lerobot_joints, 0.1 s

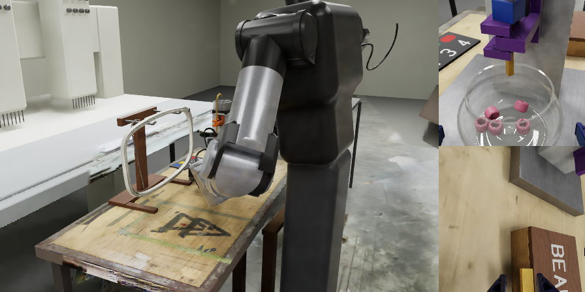R joints -1 -92 57 -103 -14 -36 -124, 231 -272 56, 36 76 -54, 68 18 71, 23. L joints -1 37 -44 -101 -47 -16 28, 282 -25 39, 46 -86 -22, -88 -47 0, 96. Camera -344 993 497, 49 -82 -30, -86 -52 0
{"right_j1.pos": -1.1, "right_j2.pos": -91.9, "right_j3.pos": 56.7, "right_j4.pos": -103.4, "right_j5.pos": -14.2, "right_j6.pos": -36.1, "right_j7.pos": -124.2, "right_grip.pos": 22, "left_j1.pos": -1.5, "left_j2.pos": 37.3, "left_j3.pos": -44.3, "left_j4.pos": -101.2, "left_j5.pos": -46.5, "left_j6.pos": -15.6, "left_j7.pos": 27.8, "left_grip.pos": 92}

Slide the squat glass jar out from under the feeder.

{"right_j1.pos": -1.1, "right_j2.pos": -91.9, "right_j3.pos": 56.7, "right_j4.pos": -103.4, "right_j5.pos": -14.2, "right_j6.pos": -36.1, "right_j7.pos": -124.2, "right_grip.pos": 23, "left_j1.pos": -2.2, "left_j2.pos": 36.6, "left_j3.pos": -44.9, "left_j4.pos": -100.4, "left_j5.pos": -46.7, "left_j6.pos": -15.2, "left_j7.pos": 27.7, "left_grip.pos": 93}
